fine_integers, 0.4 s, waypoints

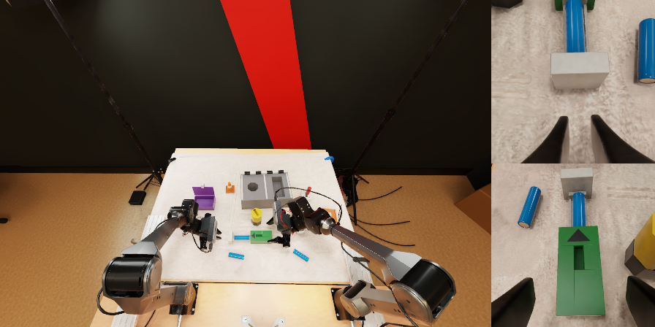R 218 -30 87, -1 70 -71, 100 2 0, 67. L 217 190 42, 0 -60 -80, -100 -2 1, 15. Camera -68 43 876, 63 4 -77, 2 -100 -3
21835,-2955,8653,-17459,-17763,-7222,6718,21682,18977,4229,18736,-18326,6117,1531

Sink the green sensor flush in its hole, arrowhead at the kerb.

21875,-1940,7904,-17447,-17731,-7188,6782,21648,17724,3216,18567,-18205,6419,1534
